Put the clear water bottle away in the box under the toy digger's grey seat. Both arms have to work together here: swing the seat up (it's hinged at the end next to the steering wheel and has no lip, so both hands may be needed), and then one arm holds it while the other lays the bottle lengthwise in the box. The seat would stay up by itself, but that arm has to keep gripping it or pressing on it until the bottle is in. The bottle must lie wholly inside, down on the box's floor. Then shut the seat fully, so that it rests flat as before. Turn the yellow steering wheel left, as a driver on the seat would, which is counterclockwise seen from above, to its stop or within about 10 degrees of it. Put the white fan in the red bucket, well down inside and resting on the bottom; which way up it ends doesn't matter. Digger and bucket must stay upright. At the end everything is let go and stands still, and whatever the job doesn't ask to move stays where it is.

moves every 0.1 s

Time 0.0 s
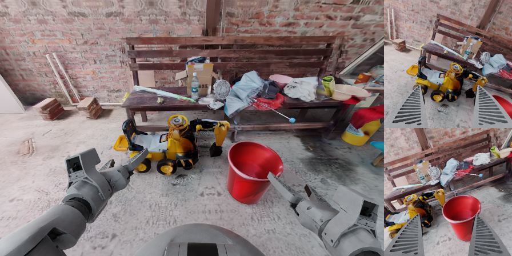C537 R575613326504538592595528484119e532570173 L444603344501539592594469512119e407576187 E500536

B505501501 E500496
B510502503
B515503504
B519504504
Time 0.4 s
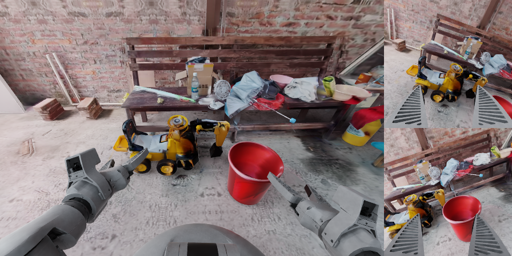C537 R578610328504538592595528484119e536567175 L447600346501539592594469512119e410573190 E500536

B520504505
B521505505
B521505506
B522505506
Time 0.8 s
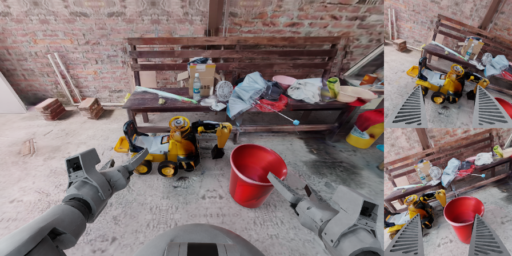C536 R578609328504538592595528485119e536566175 L447599346501539592594469512119e411572189 E500536

B522505506
B522505505
B522505505
B522505505
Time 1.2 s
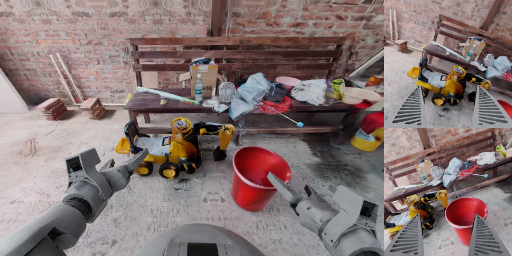C536 R577610327504538592595528484119e534567174 L446601346501539592594469512119e408573189 E500536

B522505505
B522505505
B522505506
B521505506
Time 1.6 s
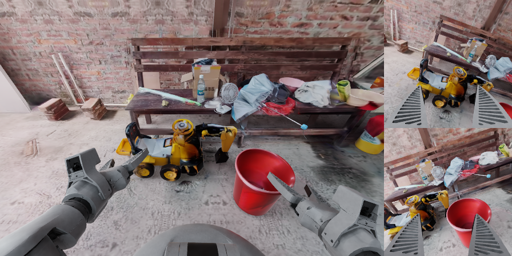C536 R578610327503538592595528485119e537567174 L447600344500539592594469513119e411573187 E500536

B521505506
B521505505
B522505505
B522505505
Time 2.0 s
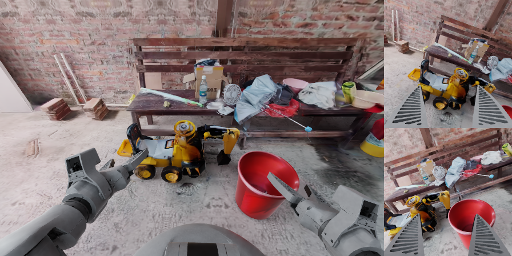C537 R578611327503538592595528485119e536568174 L447601344501539592594469512119e411574187 E500536

B522504505
B522504506
B522504506
B522505506
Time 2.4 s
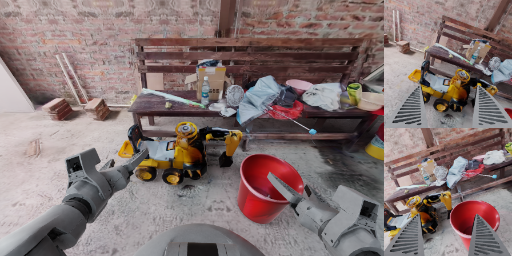C537 R578609322504538592595528484119e535566170 L447599341502539592594469511119e409572185 E500536

B522505505
B522505505
B522505505
B522505506
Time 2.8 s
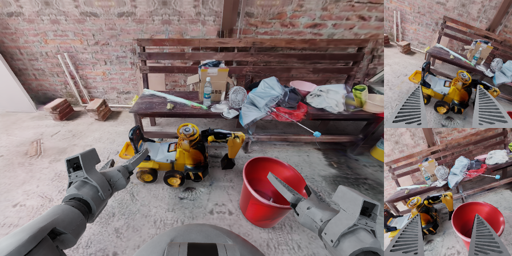C537 R577610326504538592595528485119e535568173 L446601343501539592594469512119e410573186 E500536

B522505505
B522505505
B522505505
B522505506
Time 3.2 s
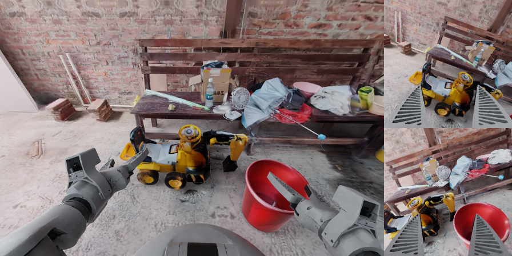C537 R578610326504538592595528484119e535567173 L447600345501539592594469512119e410573188 E500536

B521505506
B521505506
B521505505
B522505505
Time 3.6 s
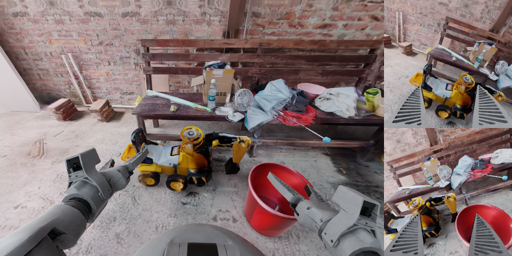C536 R578609329503538592595528485119e538566175 L447599345500539592594469513119e412572188 E500536

B522504505
B522504506
B522504506
B522505506
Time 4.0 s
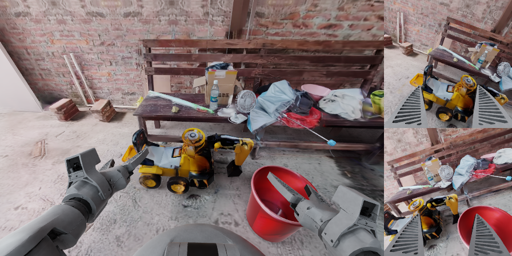C536 R574609331504538592595528484119e531566178 L443599350501539592594469512119e406572193 E500536

B522505505
B522505505
B522505505
B522505505
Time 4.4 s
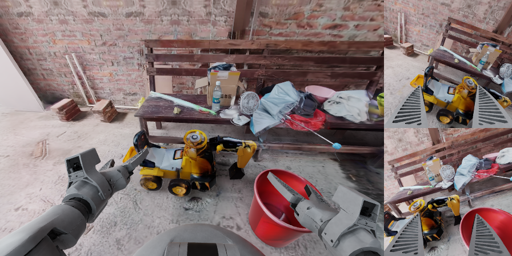C537 R575614325505538592594528483119e531571173 L444604345502539592594469511119e405577188 E500536

B522505506
B522505506
B522505506
B522504505
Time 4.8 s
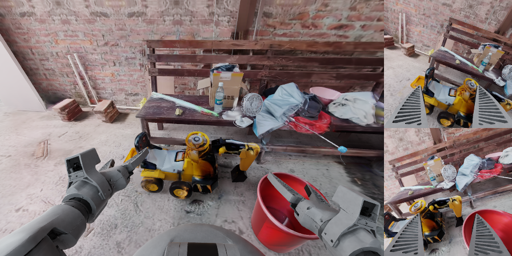C537 R576609326504538592595528484119e532566173 L445599345502539592594469511119e407571188 E500536

B522504505
B522504505
B522505505
B522505506
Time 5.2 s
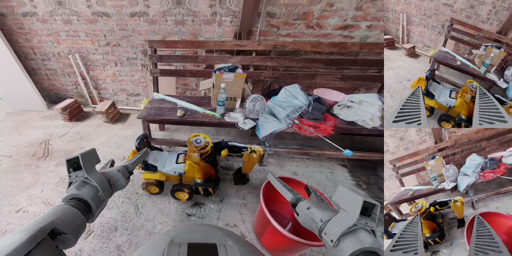C538 R577613326503538592595528485119e536570172 L446603342500539592594469513119e410576185 E500536

B522505506
B522505506
B522505505
B522504505
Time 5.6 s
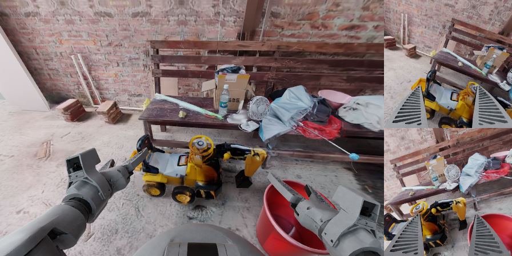C537 R577611327503538592595528485119e536569174 L446602344500539592594469513119e410574187 E500536

B522504505
B522504505
B522505506
B521505506
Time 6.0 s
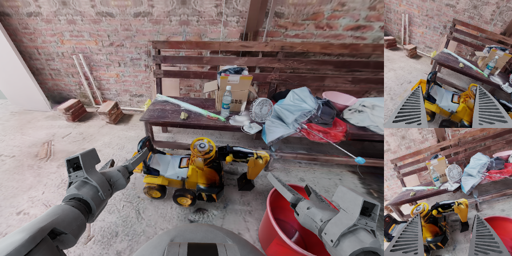C536 R574610332503538592595528485119e534567178 L443600348500539592594469513119e408573191 E500536

B521505506
B522505505
B522504505
B522504505
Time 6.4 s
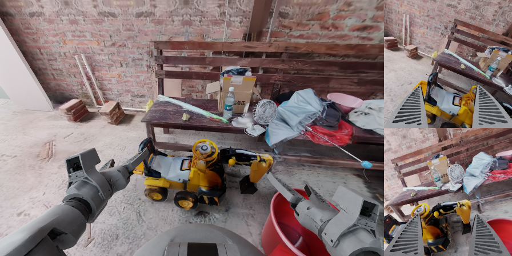C536 R576609327504538592595528484119e534567174 L446600345501539592594469512119e409572188 E500536

B522504505
B522505506
B522505506
B522505505
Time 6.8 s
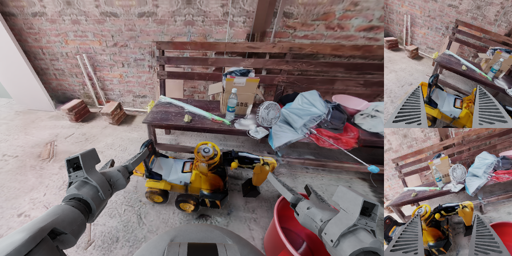C537 R577610330504538592595528484119e534568177 L446601348501539592594469512119e409573191 E500536

B522505505
B522505505
B522504505
B522504506
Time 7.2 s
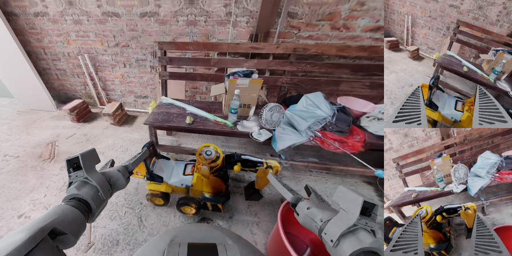C537 R578613325505538592594528483119e533570172 L447603344502539592594469511119e408576188 E500536

B522504506
B522504506
B522505505
B522505505
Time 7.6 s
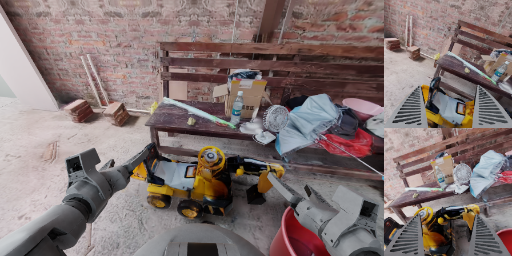C537 R576611329504538592595528484119e533568177 L446601348501539592594469512119e408574191 E500536

B522505505
B522505505
B522504506
B522504506
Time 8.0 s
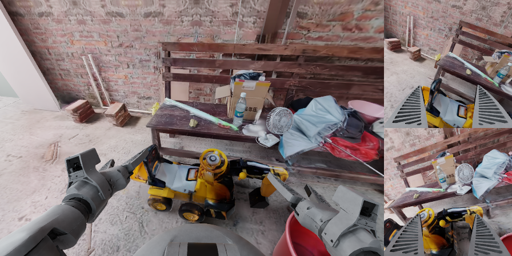C537 R577611327504538592595528484119e533568174 L446601345501539592594469512119e408574188 E500536

B522504506
B522504505
B522505505
B522505505
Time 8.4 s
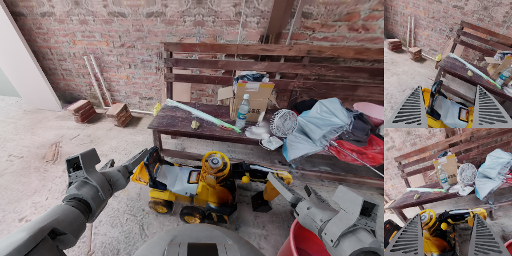C536 R577607330502538592595528486119e537565177 L446598346500539592594469513119e411570189 E500536

B522505505
B522504506
B522504506
B522504505
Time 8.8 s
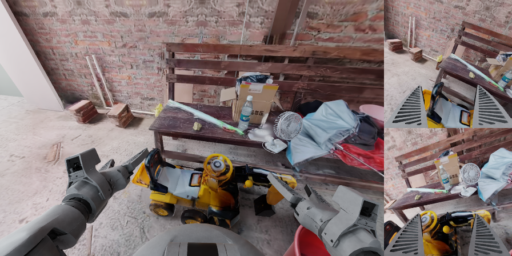C537 R577609325504538592595528484119e534566172 L446600343501539592594469512119e408572186 E500536

B522504505
B522505505
B522505506
B522505506
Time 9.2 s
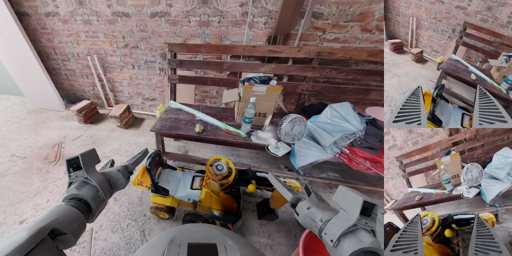C536 R576610327503538592595528485119e535567174 L445601344500539592594469513119e409573187 E500536

B522504506
B522504505
B517503504
B512503502
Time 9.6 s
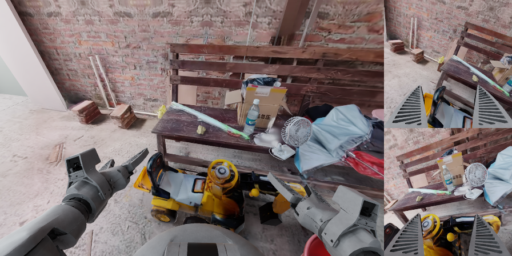C537 R577610328503538592595528486119e536568174 L446601344500539592594469513119e411573186 E500536

B508502501
hold
hold
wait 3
L503503501500501499500e500502502
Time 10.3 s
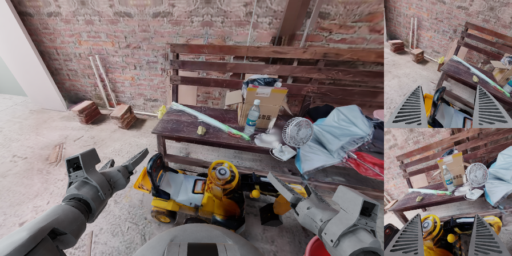C536 R580606326503538592595528485119e538563173 L449597343501539592594469512119e412570187 E500536

L511514505498502497500e499508508
L522527510496505493500e497516518
L533538515494507491500e496522527
L545546518492510489500e496528537
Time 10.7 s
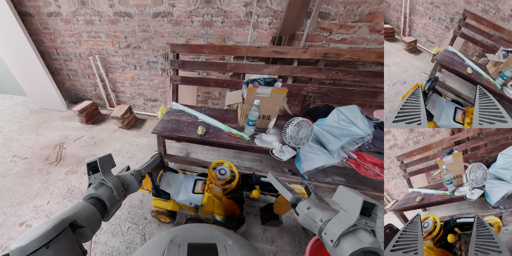C536 R580606326503538592595528485119e538563173 L460610346513546588591459508119e412576195 E500536

L555548520491513488500e495529545
L563548520490515487500e494528554
L568546519489516487500e494525561
L568543518489517488500e494521567
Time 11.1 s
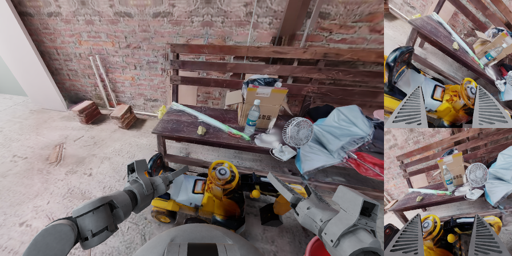C536 R580606326503538592595528485119e538563173 L489632351542555572582442497119e410586216 E500536

L563537516488517490500e494514571
L555531514488517491500e494507574
L543524514488516493500e494499573
L531518514488514495500e494491571
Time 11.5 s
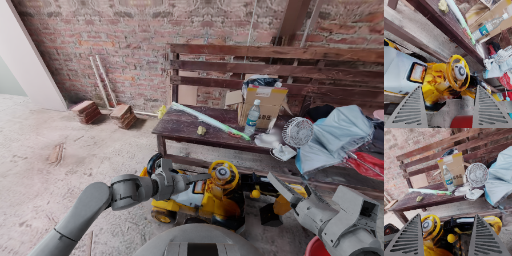C536 R580606326503538592595528485119e538563173 L513647352565561547571430492119e408589245 E500536

L518510518489511496500e495485566
L506504521490509497500e495479560
L496499523492507497500e495476553
L490493525493504498500e495475545
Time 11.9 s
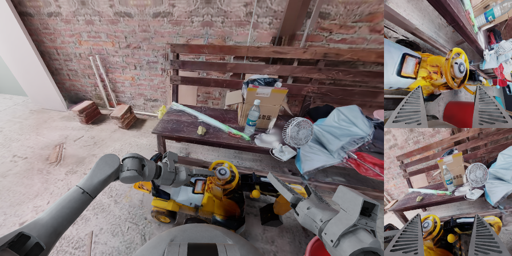C536 R580606326503538592595528485119e538563173 L516650357573563528566425495119e407582268 E500536

L487490523494502499500e496476537
L486489522495501499500e497478529
L488490518497500499500e498483521
L492492513e498490511
